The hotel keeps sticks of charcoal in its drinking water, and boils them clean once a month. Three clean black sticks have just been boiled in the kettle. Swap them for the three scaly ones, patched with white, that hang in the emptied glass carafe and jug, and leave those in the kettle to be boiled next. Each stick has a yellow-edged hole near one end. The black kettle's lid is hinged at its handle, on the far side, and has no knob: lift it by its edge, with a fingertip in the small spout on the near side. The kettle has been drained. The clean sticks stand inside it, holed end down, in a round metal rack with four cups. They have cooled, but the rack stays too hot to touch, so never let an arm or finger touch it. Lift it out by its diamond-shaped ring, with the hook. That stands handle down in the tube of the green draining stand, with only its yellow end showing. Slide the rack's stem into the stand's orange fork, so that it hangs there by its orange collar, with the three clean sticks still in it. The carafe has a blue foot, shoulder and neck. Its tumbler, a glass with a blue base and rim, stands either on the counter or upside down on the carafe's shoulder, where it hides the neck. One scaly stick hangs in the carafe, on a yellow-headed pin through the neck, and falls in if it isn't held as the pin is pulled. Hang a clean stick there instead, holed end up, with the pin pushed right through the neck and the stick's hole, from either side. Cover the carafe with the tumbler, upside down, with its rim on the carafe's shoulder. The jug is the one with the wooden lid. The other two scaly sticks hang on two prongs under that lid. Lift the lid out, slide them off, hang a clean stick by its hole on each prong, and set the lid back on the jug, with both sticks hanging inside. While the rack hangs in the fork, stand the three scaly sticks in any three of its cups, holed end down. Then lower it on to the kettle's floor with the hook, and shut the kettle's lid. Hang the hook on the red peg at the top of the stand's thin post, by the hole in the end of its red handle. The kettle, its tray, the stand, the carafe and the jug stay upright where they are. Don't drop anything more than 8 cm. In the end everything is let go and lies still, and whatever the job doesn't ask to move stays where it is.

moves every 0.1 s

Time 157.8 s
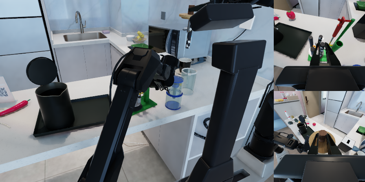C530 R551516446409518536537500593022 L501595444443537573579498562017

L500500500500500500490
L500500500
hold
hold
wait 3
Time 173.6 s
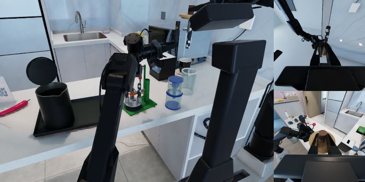C530 R551516446409518536537500593022 L543548439597479509490497599017

L510513506496500500490
L510513504496501501490
L507512503497501501490
L505512504
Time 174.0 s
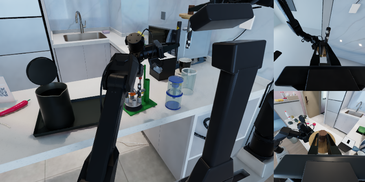C530 R551516446409518536537500593022 L544548439597479509490498599017

L504512504497500500490
L504512504497500500490
L505512504497501500490
L504510503
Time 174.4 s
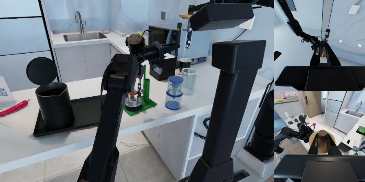C530 R551516446409518536537500593022 L545550439597480509491500600017

L503507502
L501502501
hold
hold
